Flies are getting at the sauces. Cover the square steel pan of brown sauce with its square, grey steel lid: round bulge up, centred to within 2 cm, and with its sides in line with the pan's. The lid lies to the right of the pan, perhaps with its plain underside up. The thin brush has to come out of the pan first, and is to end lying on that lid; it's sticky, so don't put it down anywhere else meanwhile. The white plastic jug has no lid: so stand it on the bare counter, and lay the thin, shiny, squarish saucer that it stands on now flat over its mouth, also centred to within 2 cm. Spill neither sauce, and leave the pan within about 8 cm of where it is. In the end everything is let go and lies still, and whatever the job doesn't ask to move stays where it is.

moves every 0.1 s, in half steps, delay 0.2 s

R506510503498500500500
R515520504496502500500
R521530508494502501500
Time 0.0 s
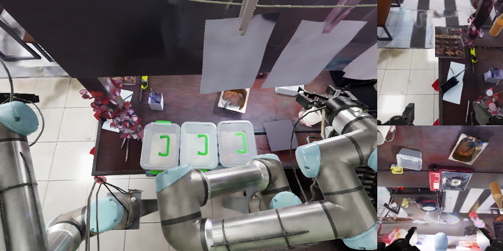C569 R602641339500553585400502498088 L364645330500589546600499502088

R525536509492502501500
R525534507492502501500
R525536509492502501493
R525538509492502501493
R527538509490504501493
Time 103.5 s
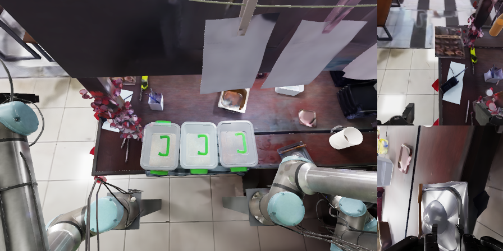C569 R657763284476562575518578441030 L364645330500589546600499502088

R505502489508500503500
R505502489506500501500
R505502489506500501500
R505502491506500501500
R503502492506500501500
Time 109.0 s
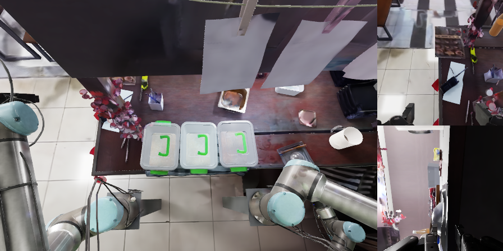C569 R657773284470502595500600498030 L364645330500589546600499502088

R498500504500500500471
R498500502500500500471
R498500502500500500471
hold
R500500502500500500483
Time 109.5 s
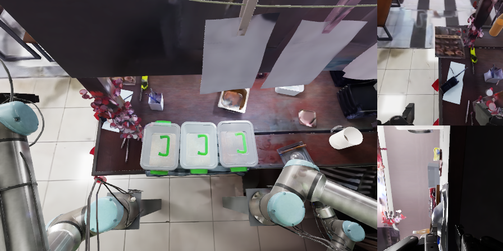C569 R657773284470502595500600498017 L364645330500589546600499502088

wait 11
R498470502
R498440504
R497396510502500500497
R498360518504500500497
R493376527504498500497
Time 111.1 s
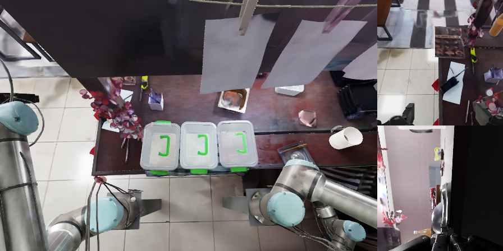C569 R657771285470502595500600498004 L364645330500589546600499502088

R490402533
R486434538502496500497
R486454540500494500497
R484466540500494500497
R485472542500494500497
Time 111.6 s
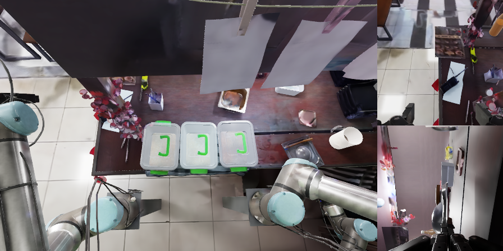C569 R656754289469500595500600500004 L364645330500589546600499502088

R485474542
R486478536500496500497
R486484538500494500497
R484488538
R485494542500494500497
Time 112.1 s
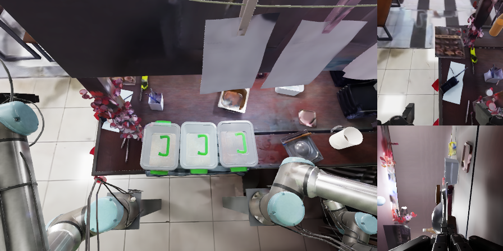C569 R654750295467500594500600500004 L364645330500589546600499502088

R483496544500494500497
R483496546500494500497
R483498546500494498497
R483498546500492498497
R483498544500492498497
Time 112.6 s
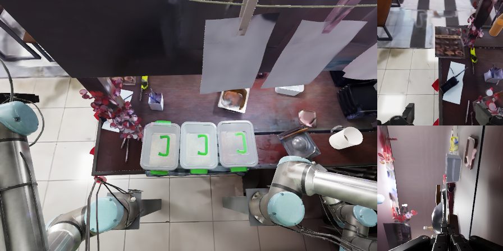C569 R651749302464499593499600500004 L364645330500589546600499502088

R483498544500492498497
R481498544500494500497
R481498546500494500497
R481498546
R481498546500494500497
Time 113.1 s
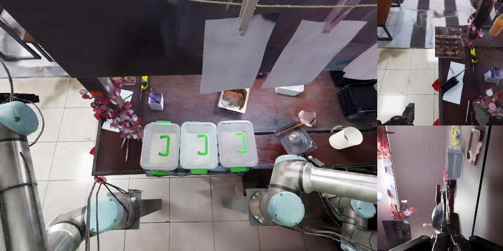C569 R649749308460499592500600500004 L364645330500589546600499502088

R483498546500494498497
R483498546500492498497
R483498546500494498497
R483498546500494498497
R483498546498494500497
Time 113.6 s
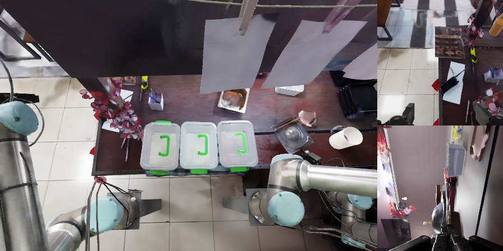C569 R646749315457499590499600500004 L364645330500589546600499502088

R483498546498494500497
R483498546500494500497
R483498546500492500497
R483498546500492498497
R483498546500492498497
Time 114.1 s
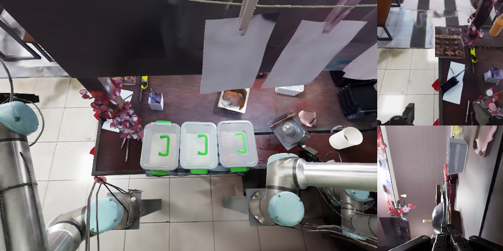C569 R643749322454500589499600500004 L364645330500589546600499502088

R483498544500494498497
R483498544500494500497
R483498544500494500497
R483498544500494500497
R483498546500492500497
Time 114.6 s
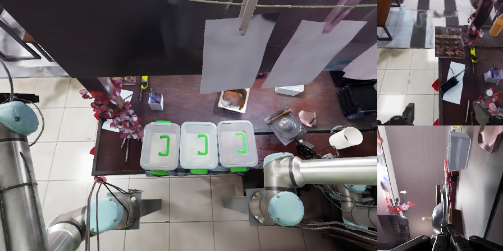C569 R640749329451500587499600500004 L364645330500589546600499502088

R481498546500492500497
R481498546500492498497
R481498546500492498497
R481500544500494500497
R481498544500492500497
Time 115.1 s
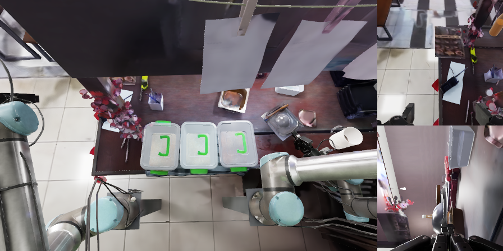C569 R638748335448500585499600500004 L364645330500589546600499502088

R481498544500492500497
R481500544500492500497
R481500546500490500497
R479500547500490500497
R479500547500490500497
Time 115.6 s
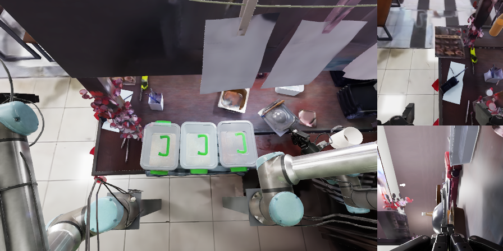C569 R635748342445500583500600500004 L364645330500589546600499502088

R479500545500490500497
R479500545500492500497
R479500543500490500497
R479500543500490500497
R477500543500488500497
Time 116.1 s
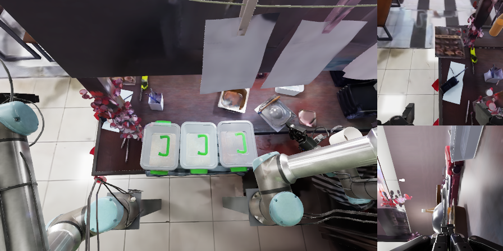C569 R632748349440500580499600500004 L364645330500589546600499502088

R477500545500488500497
R477500545500488500497
R477500545500488500497
R477500545500488498497
R477500543500488498497
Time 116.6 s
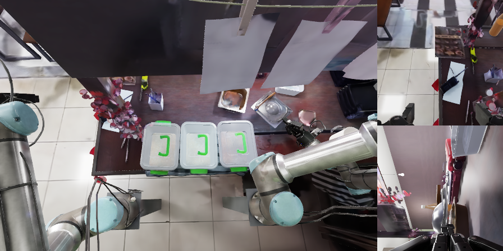C569 R629748355436500577499600500004 L364645330500589546600499502088

R477500543500486500497
R474500541500484500497
R472500541500484500497
R472500541500482500497
R472500541500482500497
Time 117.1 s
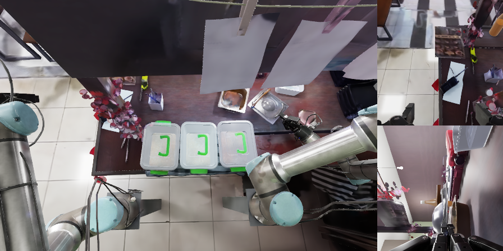C569 R625748362430500571500600500004 L364645330500589546600499502088

R472500541500482500497
R472500541500482500497
R475500533500484500497
R475502531500482500497
R473502531500482500497
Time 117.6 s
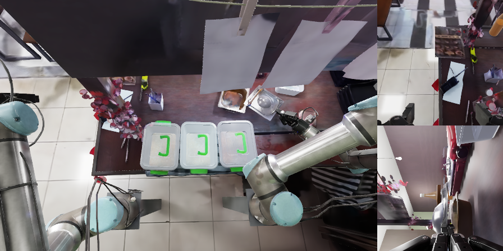C569 R621748368424500565500600500004 L364645330500589546600499502088

R470502534500478500497
R468502534500476500497
R468502534500476500497
R471502529500480500497
R473502527500480500497
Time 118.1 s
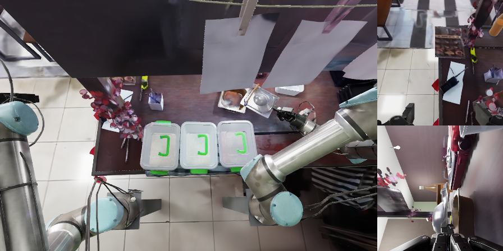C569 R617748373418500557500600500004 L364645330500589546600499502088

R475502527500482500497
R475502525500482500497
R476502523500482500497
R478502521500484500497
R480502520500484500497
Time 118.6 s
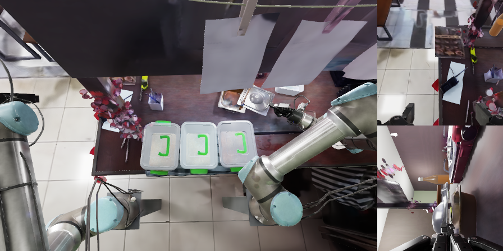C569 R613749377413500549500600500004 L364645330500589546600499502088

R482502518500486500497
R484500516500488500497
R485500514500490500497
R487500511500490500497
R489500511500492500497
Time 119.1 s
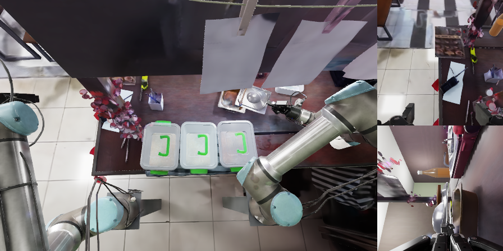C569 R610749380409500541500600499004 L364645330500589546600499502088

R489502511500492500497
R491502509500492500497
R491502509500494500497
R493500507500494500497
R493500507
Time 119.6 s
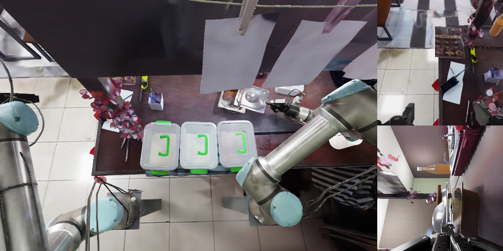C569 R608749382407500538500600499004 L364645330500589546600499502088

R493500507500494500497
R493500507
R493500507
R494500505502494500497
R494502505
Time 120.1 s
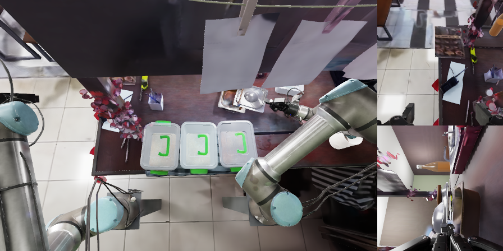C569 R607749383406500535500600499004 L364645330500589546600499502088

R494502505
R494502505500494500497
R493500507
R495500507
R494500505
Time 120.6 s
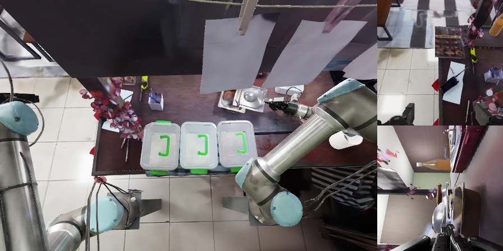C569 R606749384405500533500600500004 L364645330500589546600499502088

R496500502
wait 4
R488504503
R479506506
R467508508
R463510508
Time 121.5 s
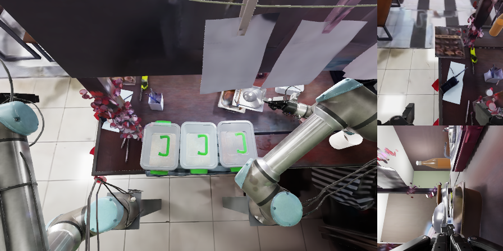C569 R605749384405500531500600500004 L364645330500589546600499502088

R459510509
R457510509
R457510511
R459510511
R461510508
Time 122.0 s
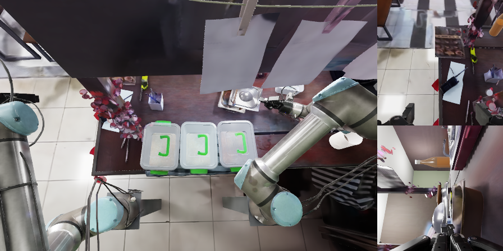C569 R600750386405500531500600500004 L364645330500589546600499502088

R465508508
R469508508
R473508507
R474508505
R476508505
